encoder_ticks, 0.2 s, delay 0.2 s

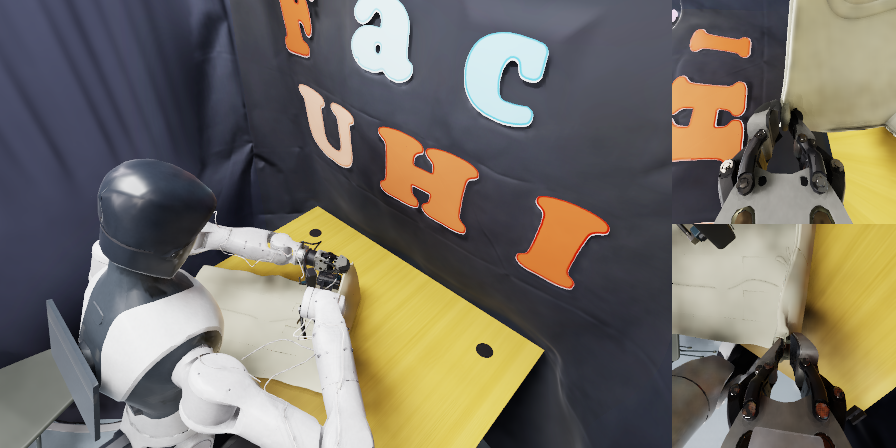R joints -19 -27 30 -125 -7 25 73, 395 -156 259, 36 35 -87, 57 -82 -10, 9. L joints 17 -66 -2 -60 107 16 24, 596 -38 244, 44 -89 -9, -5 7 -100, 9. Camera -106 -716 1264, 53 55 -64, 72 -70 -1
1837,1743,2392,624,1965,2330,2876,9,2236,1294,2029,1366,3267,2227,2323,9

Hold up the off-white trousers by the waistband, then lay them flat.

1957,1695,2389,671,1980,2325,2966,0,2183,1341,2006,1293,3245,2164,2295,0
